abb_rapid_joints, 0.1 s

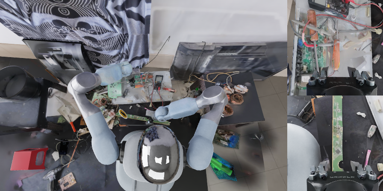R joints 27 67 -102 117 84 -32 20, 255 27 47, 3 31 -95, 100 -9 0, 60. L joints -47 -60 109 -82 -63 29 38, 522 158 135, 1 -16 -99, -99 -14 1, 49. Camera 43 49 1340, 31 2 -95, 7 -100 0
T_ROB_R: MoveAbsJ [26.7,66.8,-102.3,117.0,84.3,-32.4,20.2], vmax, fine, tool0;
T_ROB_R: g_MoveTo 60.1;
T_ROB_L: MoveAbsJ [-47.0,-59.8,108.8,-82.0,-62.9,28.8,38.4], vmax, fine, tool0;
T_ROB_L: g_MoveTo 48.9;

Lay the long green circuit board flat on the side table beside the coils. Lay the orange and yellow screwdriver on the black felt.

T_ROB_R: MoveAbsJ [25.9,67.9,-102.1,115.8,84.6,-32.3,20.5], vmax, fine, tool0;
T_ROB_R: g_MoveTo 59.7;
T_ROB_L: MoveAbsJ [-46.4,-61.1,109.0,-81.1,-62.9,28.5,38.3], vmax, fine, tool0;
T_ROB_L: g_MoveTo 48.3;
